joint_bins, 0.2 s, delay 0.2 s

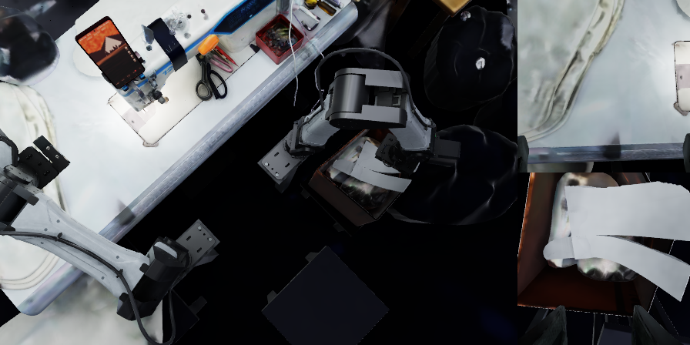R joints -143 99 43 -32 -5 -67, -197 -378 -24, 2 -9 -100, -97 -25 1, 43. L joints 12 78 98 -82 6 12, 284 253 308, 47 -1 -88, -2 -100 0, 98. Camera -117 42 1075, 13 -12 -98, -70 -72 0

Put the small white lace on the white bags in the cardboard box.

128 128 128 129 128 128 114 128 128 128 128 128 128 255
